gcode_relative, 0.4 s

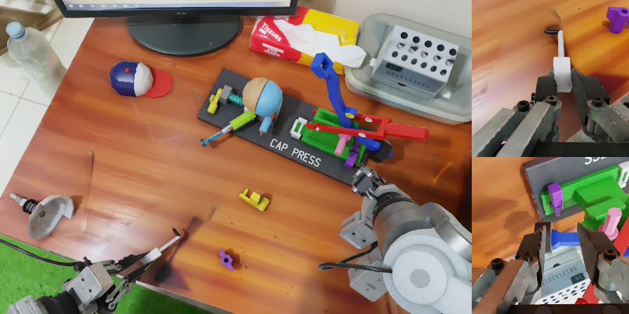R 510 -139 112, 60 16 -78, 19 92 34, 27. L 256 174 39, 70 -46 -55, -55 -84 1, 15. Camera 240 4 842, 29 10 -95, 32 -95 0

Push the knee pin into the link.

T1 G91 G1 X-23.6 Y46.0 Z0.6 A-1.9 B10.1 C-2.6 S27.4
T2 G91 G1 X34.7 Y-28.9 Z19.9 A-0.4 B-0.5 C2.1 S0.0
